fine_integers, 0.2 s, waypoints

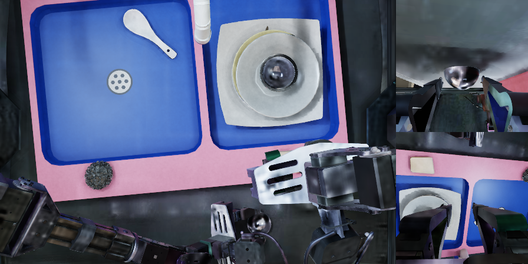R -52 -121 291, -4 20 -98, -17 96 21, 26. L -208 -135 20, 12 -79 -61, 99 14 1, 53. Camera -2 0 859, -1 -1 -100, 0 -100 1
-5203,-12085,29105,2784,-30940,-3257,2595,-20750,-13525,2049,15370,17622,-7495,5286

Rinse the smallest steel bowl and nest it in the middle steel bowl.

-5189,-12077,29107,2746,-30951,-3385,2728,-20229,-13714,1841,15228,17769,-7530,4052
